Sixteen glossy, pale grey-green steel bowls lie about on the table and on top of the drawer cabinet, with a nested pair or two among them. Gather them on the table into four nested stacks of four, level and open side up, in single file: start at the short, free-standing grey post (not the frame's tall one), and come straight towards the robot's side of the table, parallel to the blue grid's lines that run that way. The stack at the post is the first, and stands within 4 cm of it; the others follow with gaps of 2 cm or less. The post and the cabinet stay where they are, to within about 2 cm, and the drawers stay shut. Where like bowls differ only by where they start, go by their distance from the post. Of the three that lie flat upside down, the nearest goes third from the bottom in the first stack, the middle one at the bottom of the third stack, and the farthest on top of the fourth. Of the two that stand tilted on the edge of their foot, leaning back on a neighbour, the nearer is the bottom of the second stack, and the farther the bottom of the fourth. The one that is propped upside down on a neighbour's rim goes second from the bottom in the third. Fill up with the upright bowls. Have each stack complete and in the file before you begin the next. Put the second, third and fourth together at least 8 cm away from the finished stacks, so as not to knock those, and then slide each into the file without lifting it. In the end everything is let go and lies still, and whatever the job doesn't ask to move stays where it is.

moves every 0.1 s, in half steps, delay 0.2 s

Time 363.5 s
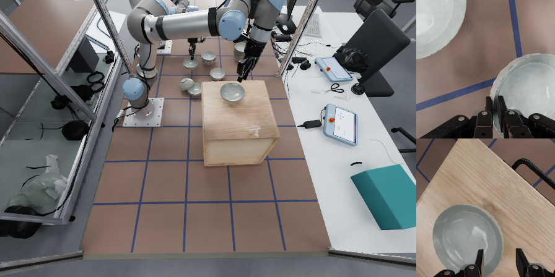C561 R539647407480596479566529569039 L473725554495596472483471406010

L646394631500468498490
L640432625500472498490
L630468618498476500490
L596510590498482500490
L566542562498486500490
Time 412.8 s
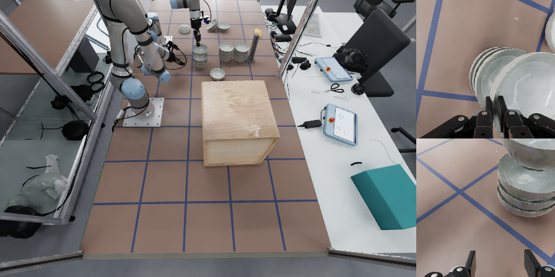C561 R453730544549571550571500430057 L482713569509596472528470409010

R618580508 L500544502
R590584516 L500534502
R558568516 L500522502500500500521
R536554514 L500514502500500500521
R520536510 L500508502500500500521
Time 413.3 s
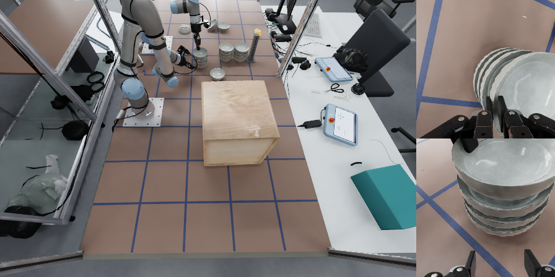C561 R472740544549571550571500430057 L482721569509596472528471408010

R510522506 L500504502500498500521
R504512502 L500494504500498500510
R502506500 L500484506
L498456520502498500509
L498428532502496498509
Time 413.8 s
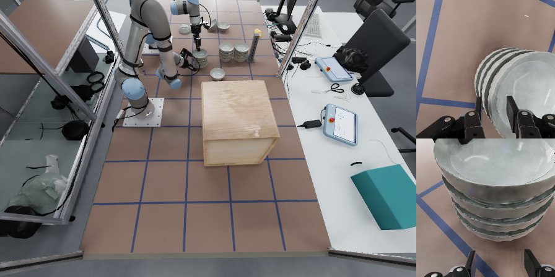C561 R474744546549571550571500430057 L482721569509596472528471409031

L508414576504488498508
L518410616506482498507
L533422662510472496500
L543438694512464496500
L551456716514458494500
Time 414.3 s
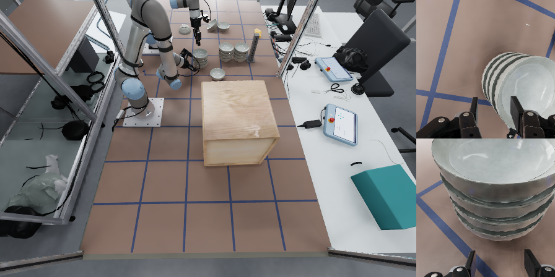C561 R474745546549571550571500430057 L483711579511596474533472410040

L555470728514452492500
L559480734514448490500
L561488736514446490500
L563494738514444488500
L563500740514444488500
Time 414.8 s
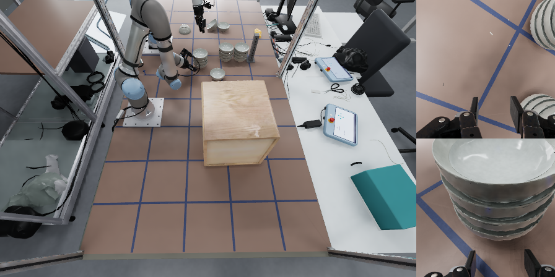C561 R474744546549571550571500430057 L492706611520597484552476418039

L565504740512444486500
L567510740512444484500
L569516738510446484500
L571524736510448484500
L573542724508454484500
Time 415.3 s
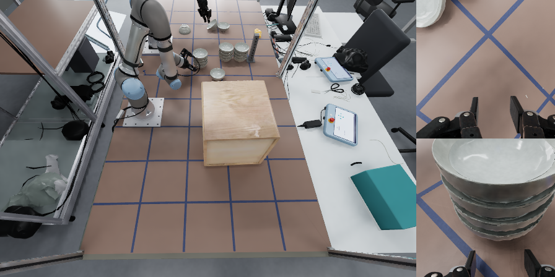C561 R474744546549571550571500430057 L502707647529596497572476435039

L577560712506458486500
L569574664504468488500
L560584618504478492500
L544572572502486494500
L530558542502492498500
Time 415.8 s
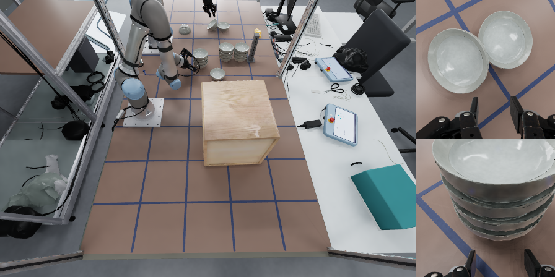C561 R474744546549571550571500430057 L513715677536593508582472451039

L518538524
L510522514
L506510508
L504504504
hold
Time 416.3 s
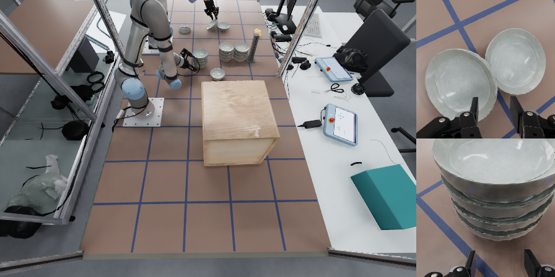C561 R474744546549571550571500430057 L516722682536593509584472453039

hold
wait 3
R504500506
R510502510
R516502516
R522502520
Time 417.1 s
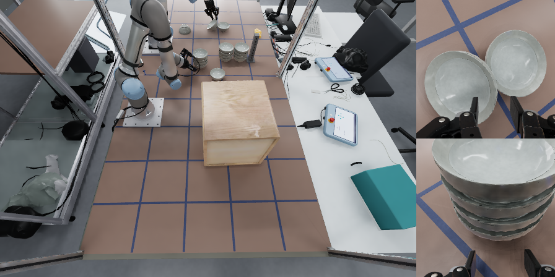C561 R474744546549571550571500430057 L517722682536593510584472453039

R524502522
R524502524
R524502524
R524502524
R524502526
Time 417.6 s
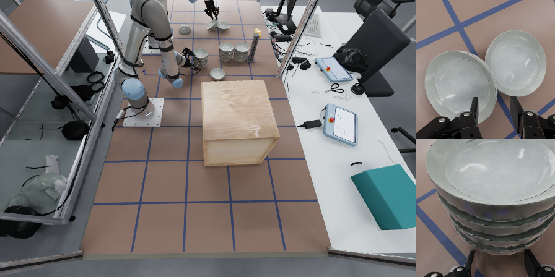C561 R478744549549571550571500430057 L517722682536593510584472453039

R526500528
R532500534
R538500540
R542502544
R546502548
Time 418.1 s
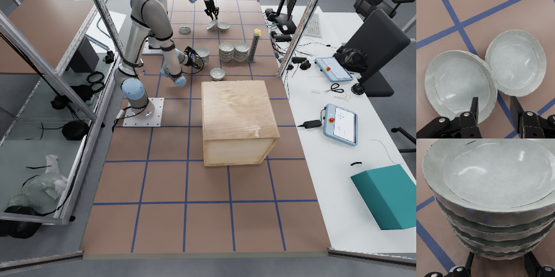C561 R482744553549571550571500430057 L517722682536593510584472453039

R548502550
R548502550
R548500550
R548500550
R546500550
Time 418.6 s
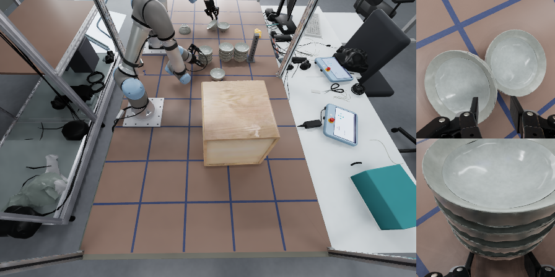C561 R489745560549571550571500430057 L517722682536593510584472453039

R544500548
R538502542
R534502536
R526502526
R518502520
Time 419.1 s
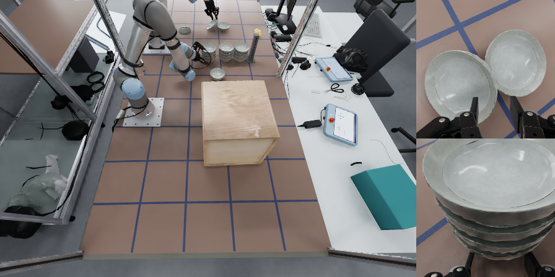C561 R495745567549571550571500430057 L517722682536593510584472453039

R512502512
R506500508
R504500504
hold
hold
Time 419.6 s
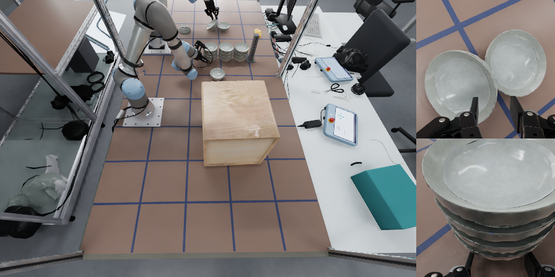C561 R498745570549571550571500430057 L517722682536593510584472453039

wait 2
R494500494 L504514502
R488498488 L508528504500500498500
R466486458490494498483 L516544506
R448474430482490496483 L520556506
R452444388456474494483 L520552504
R461422356434462492490 L518544502
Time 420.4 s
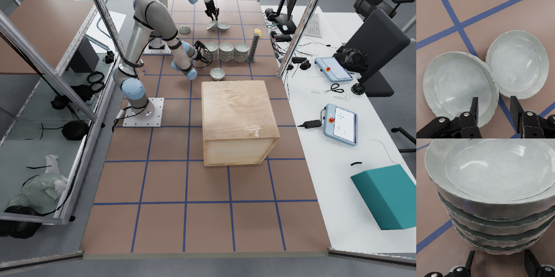C561 R496744567549572549572499430057 L518725683537593510584472453039

R485402340416446494500 L512530500
R507390332404436496500 L508520500
R529386328400428502500 L506510500500500500460
R545384326398422508500 L504504500500500500460
R555418342412430512500 L502502500500500500460
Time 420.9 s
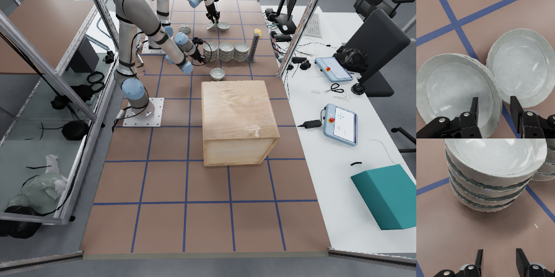C561 R493732546542586529585474455040 L520731683537592510584472453039

R561454360424438514500
R554500400446454512500 L500500500500500500478
R548536434464468510500 L500500500500502500489
R534546462480482506500 L500498500500500500489
R524548480488490504500 L500498500500500500489
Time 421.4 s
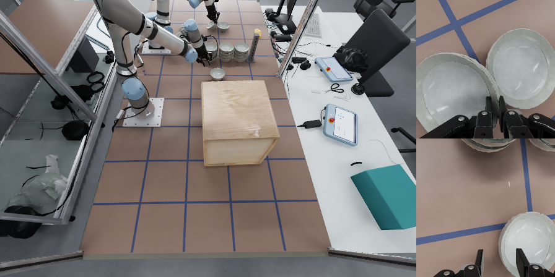C561 R501723527532595505595469494040 L520731683537592510584471453010

R514534490494496502500 L500492500
R510520496 L500484500
R506510498 L498456496
R504504498 L496430492498498500490
L480416462494492504490
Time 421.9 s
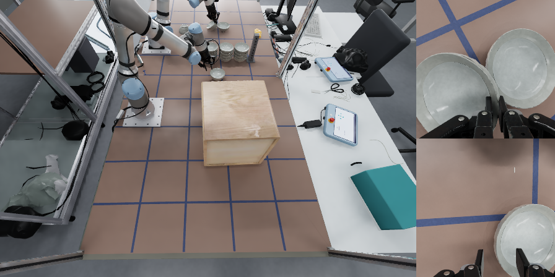C561 R504729523529596501596471502040 L520730683537593510584472453010

L464408432490486508490
L440420388484476514490
L419436354480468518490
L403456326476460524490
L393472310476454528490
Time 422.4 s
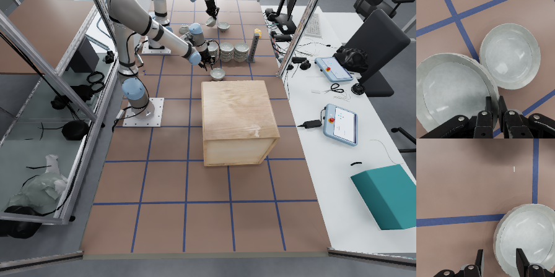C561 R505730523529596500596471502040 L515718674533594507588473461010

L389484302474448532490
L385492298476444534490
L385498296476442536490
L383502296478440538490
L383506296480438540490
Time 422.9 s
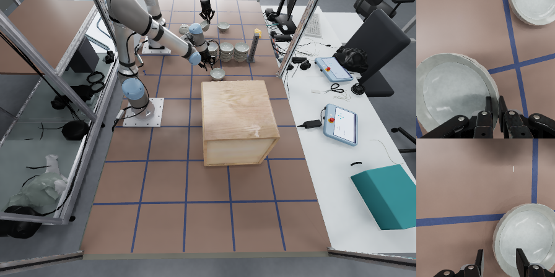C561 R505729523529596500596471502040 L502714648519598501597482484010

L383510296482438542490
L383514296486438542490
L383518296488440542490
L383524298492442542490
L383530298494444540490
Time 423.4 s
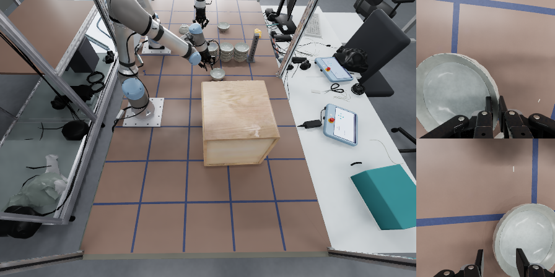C561 R505729523529596500596471502040 L485715617499600493599502517010

L387544306496450538490
L391560312496454536490
L413574352498464528490
L434584392498474522490
L458572434500484514490
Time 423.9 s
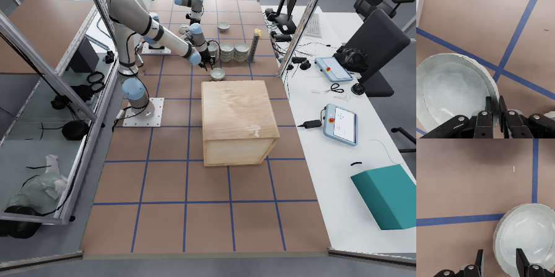C561 R505730523529596500596471502040 L467722585480597486586524544010

L476560462500490508490
L486540480500494504490
L492524490
L496514496
L498506498
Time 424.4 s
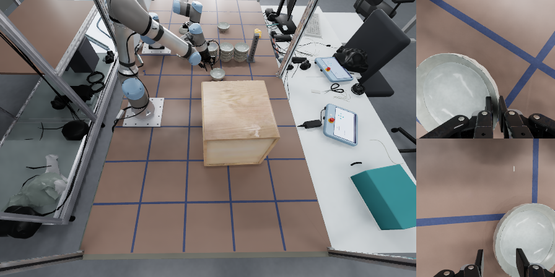C561 R505730523529596500596471502040 L462731577476596485581529550010

hold
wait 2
L498512498502500502490
L498524498
L498536498
L498546500
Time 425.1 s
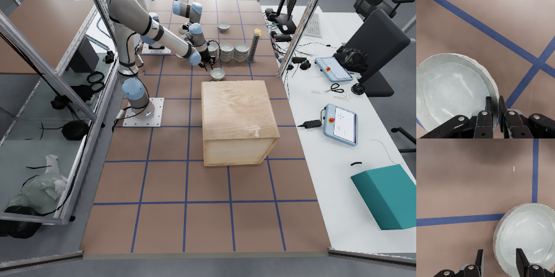C561 R505730523529596500596471502040 L462732576475596485581529551010

L500540500
L500534500
L500522502502500500521
L500514502502500500521
L500508502502500500521
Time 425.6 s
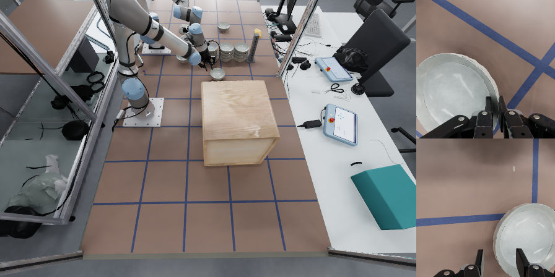C561 R505730523529596500596471502040 L462738576475596485581529551010

L500504502502500500521
L502494502502500500510
L504486504
L514460510
L522434518
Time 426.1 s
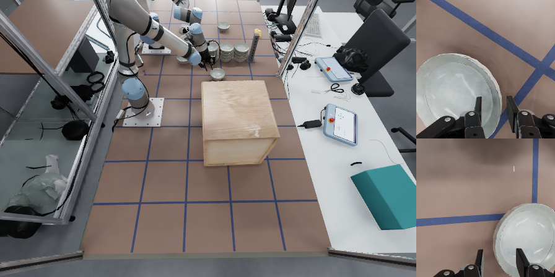C561 R505730523529596500596471502040 L461739576475596486581529551031

L544416552502504494508
L560404584502506488508
L578412624504508482508
L591422654506510478507
L599436676508512474500
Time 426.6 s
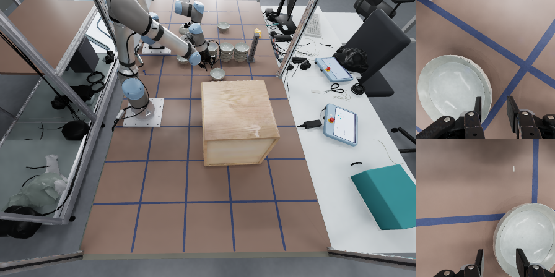C561 R505730523529596500596471502040 L467729583477596487582526550039

L601448690510512472500
L603458698512514468500
L605466702514514468500
L605472704514516466500
L603476706516516466500
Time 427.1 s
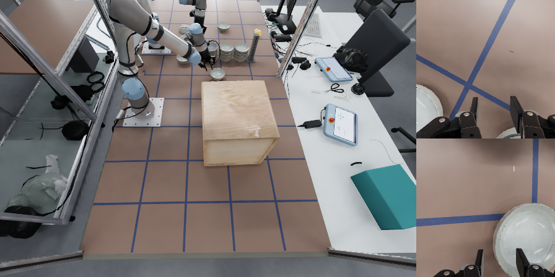C561 R505730523529596500596471502040 L481721606489599491587514546039

L603480706516516466500
L603484708516516466500
L603488708516516468500
L605492706516514468500
L607500706516514470500
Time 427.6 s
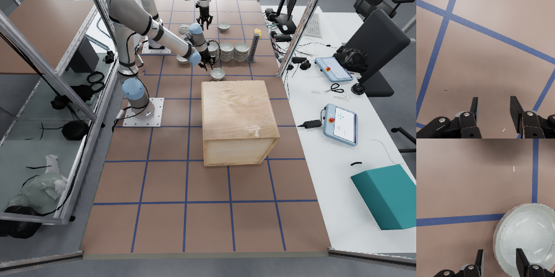C561 R505730523529596500596471502040 L496718636506600499592495539039

L607506704516514472500
L605526692514512474500
L603546680514510478500
L584562636510508482500
L566574598508506488500
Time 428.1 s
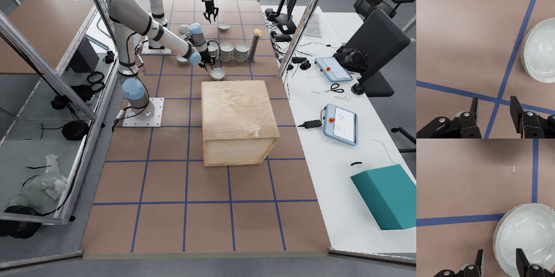C561 R505730523529596500596471502040 L514719669523597506592477531039

L546566560504504492500
L530552534
L518534518
L510520510
L506510506
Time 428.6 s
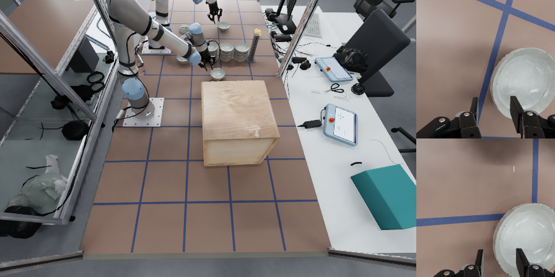C561 R505730523529596500596471502040 L522728680528596508592471528039

L502504504
L502500504
L500498504
hold
hold
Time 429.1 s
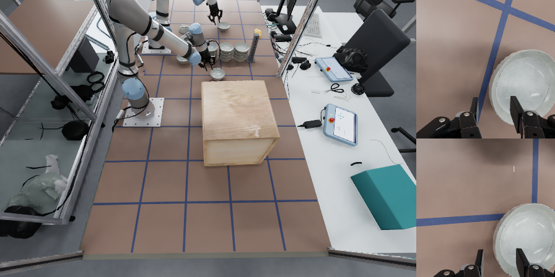C561 R505730523529596500596471502040 L523730681528596508591471528039

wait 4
L506508500
L510518500
L516532500
L522546502
L520550502
L518552502
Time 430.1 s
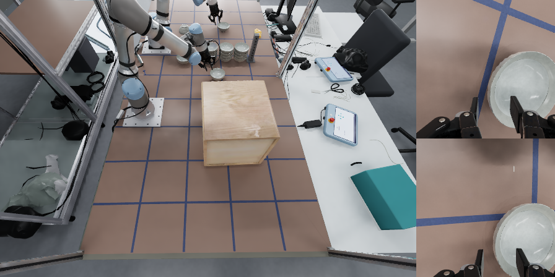C561 R505730523529596500596471502040 L524732682528596508591471528039

L514542502
L510534502
L508524500
L504516500
L502510500500500500460
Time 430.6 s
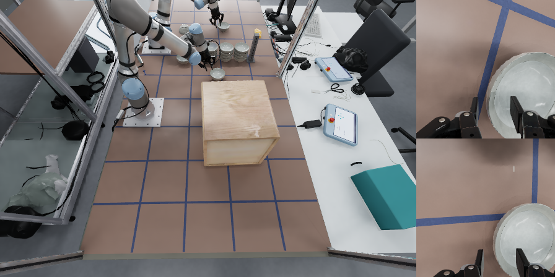C561 R505730523529596500596471502040 L526738682528596508591470528039

L502506500500500500460
L500504500500500500460
hold
L500502500500500500478
L500502500500500502489
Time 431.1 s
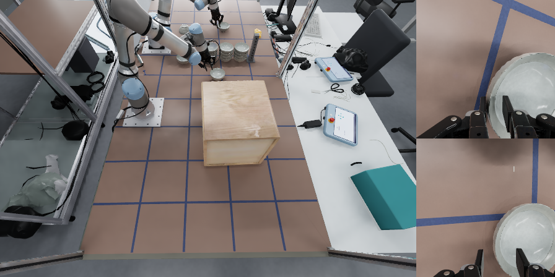C561 R505730523529596500596471502040 L526739682528596508591470528016

L500502498500500502489
L500502498500500502489
L498494498
L498486498
L494448492500508502490
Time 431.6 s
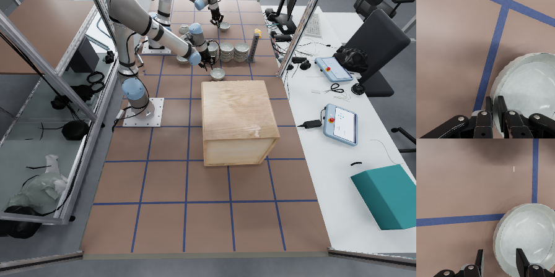C561 R505730523529596500596471502040 L527739682528596509591471528010

L490410488502516504490
L472376460504534506490
L452356430504550510490
L424364392504570512490
L401376362504582516490
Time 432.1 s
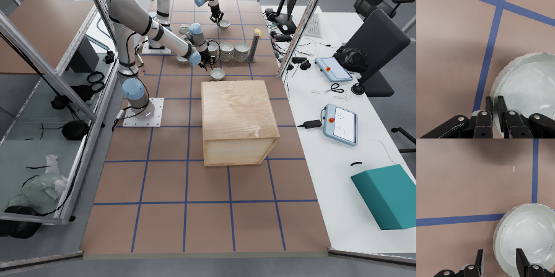C561 R505730523529596500596471502040 L524729679526596507594473520010

L383402340504594516490
L373424326504602516490
L367444318502610514490
L365458312500616512490
L363470310496620510490
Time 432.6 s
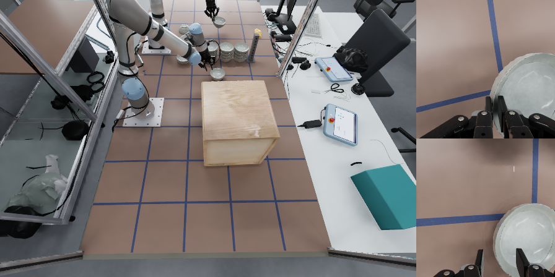C561 R505730523529596500596471502040 L511714660520598499596481480010

L361478309494622508490
L361486309492622506490
L359490309490622504490
L359496309488620502490
L359500311486616498490
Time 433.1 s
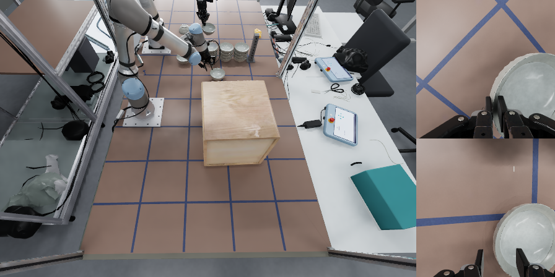C561 R505730523529596500596471502040 L488709629509599487563484424010

L359506311484612496490
L361512311482606494490
L365530316482596494490
L369544322482588494490
L397562360486568494490
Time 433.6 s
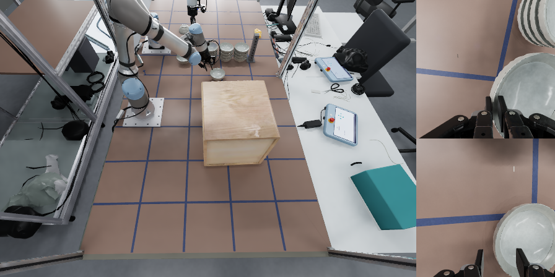C561 R505730523529596500596471502040 L468710600499597477510477403010

L422574396488552494490
L452566436492532496490
L472556464494520496490
L486536482496510498490
L494522492
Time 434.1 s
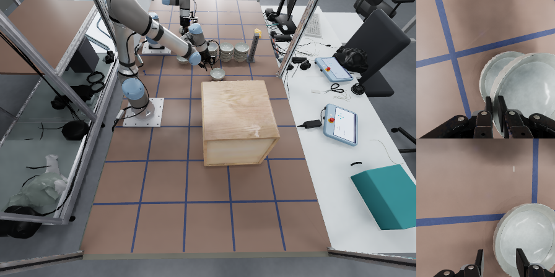C561 R505730523529596500596471502040 L455718584494596472482471406010

L498512496
L500506498
hold
hold
hold
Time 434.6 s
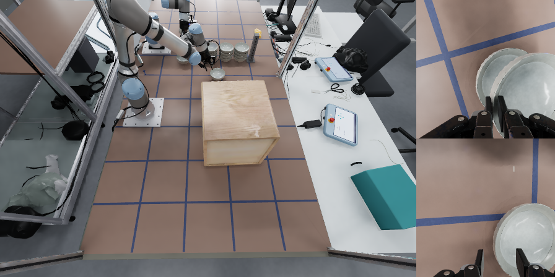C561 R505730523529596500596471502040 L454722582493596471478470407010

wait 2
R504510498 L500510498
R508520496 L500520498
R514536496 L500536498
R518550494 L498548498502500500490
R518554496 L498550498
R516554496 L498550498
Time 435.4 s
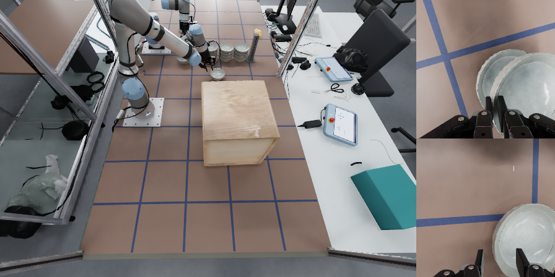C561 R506732523530596500595470502040 L454725582494595471478470407010

R512546498 L498540500
R510536498 L498532500
R506526498 L498522500502500502521
R504516498 L498514500500500502521
R502510498500500500460 L500508500500500502521
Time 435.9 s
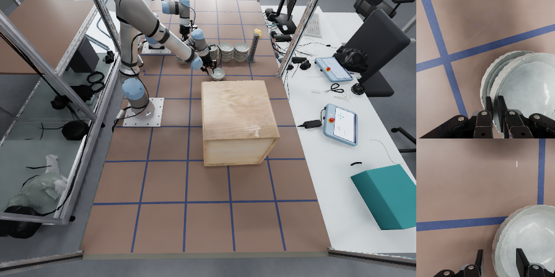C561 R508738523530596500595470502040 L454731582494596471478471407010

R500506498500500500460 L500504500500500500521
R500504498500500500460 L500494502500500500509
L500486504
R500502498500500500474 L504456516502500500540
R500502500500500500489 L508426528502500500540
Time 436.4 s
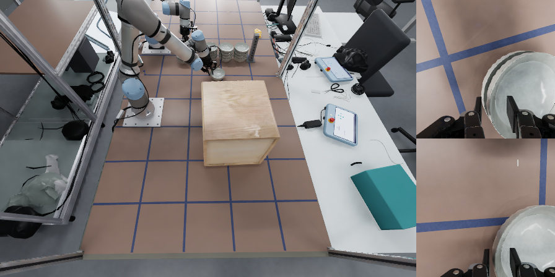C561 R508739523530595500595470502011 L454732582493596472478471407031

R500502500500500500489 L520406568504500500540
R500502500500500500489 L532394604508500498540
R500494500 L547408644510500498526
R498486500 L557424676514500498510
R496448500500492502490 L561446698516500496500
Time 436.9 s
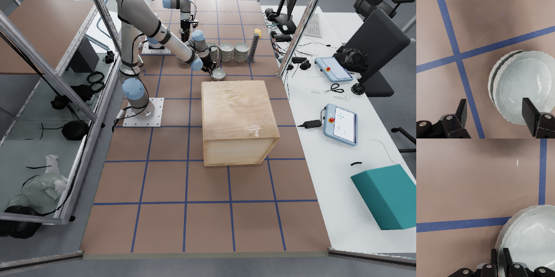C561 R508739523530595501595470502011 L457721590494596473478473406071

R494410502500484504490 L561464712518500496500
R480362514498466504490 L547476722518500496500
R464328524498448506490 L531484728518500496500
R430324544498428508490 L505486730520500496500
R398328562498414508490 L481488730520500496500
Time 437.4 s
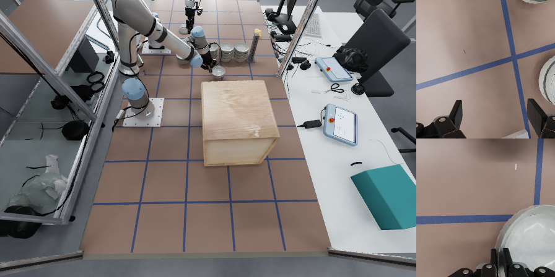C561 R507729523528596502595472511011 L466714620496598482478481404074

R364358580498404506490 L449488724520500496500
R340386595500396504490 L425490718520500496500
R322418605502392502490 L403498710518500496500
R312444611504390500490 L389506704518500498500
R304470611506392500490 L393536680516500498500
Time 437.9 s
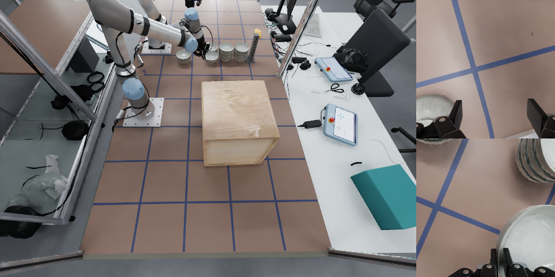C561 R491709532521597512584476549011 L462713651499600491478490403074

R300488613506396498490 L401564658514500498500
R310516607508406496490 L426582614510500500500
R320538601508414494490 L448594574508500500500
R364560576508434494490 L470580542
R404574554506452496490 L482562520
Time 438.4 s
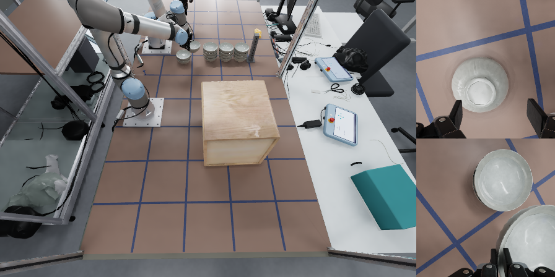C561 R460706551510597524542474587010 L447720678500600499477499403074

R442568532504470496490 L490540510
R468554518502482498490 L494522504
R484534510502490498490 L498512502
R492520504 L498506500
R496508502
